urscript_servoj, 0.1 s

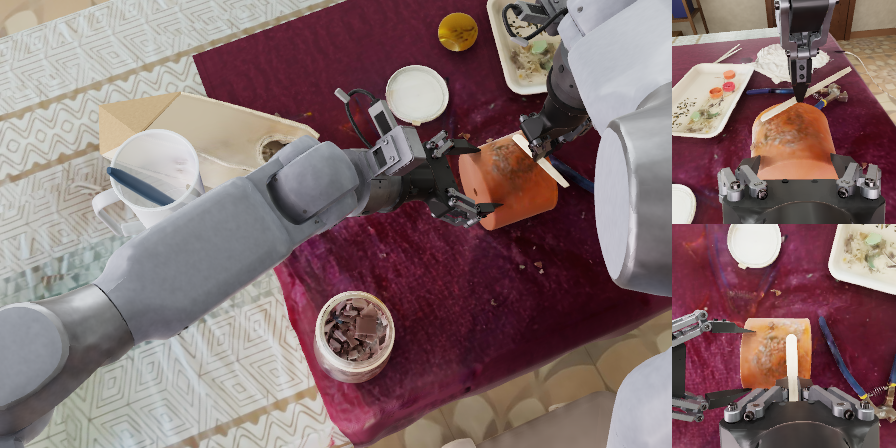R joints -97 -80 5 94 144 -40 -36, 434 -412 149, 0 -1 -100, 2 -100 1, 10. L joints 155 89 -105 -71 -75 18 21, 447 -355 103, -5 -80 -59, -100 8 -3, 79. Camera 154 -20 1065, 30 -13 -94, -39 -92 0
servoj([-1.6881, -1.3993, 0.0935, 1.6425, 2.5195, -0.7010, -0.6248]) # right
rq_move(226) # right
servoj([2.6976, 1.5534, -1.8278, -1.2467, -1.3091, 0.3092, 0.3726]) # left
rq_move(31) # left

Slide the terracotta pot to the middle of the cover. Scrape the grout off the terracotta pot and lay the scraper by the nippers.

servoj([-1.6938, -1.3991, 0.0983, 1.6298, 2.5190, -0.7104, -0.6313]) # right
rq_move(255) # right
servoj([2.7014, 1.5569, -1.8146, -1.2527, -1.3110, 0.3274, 0.3791]) # left
rq_move(62) # left
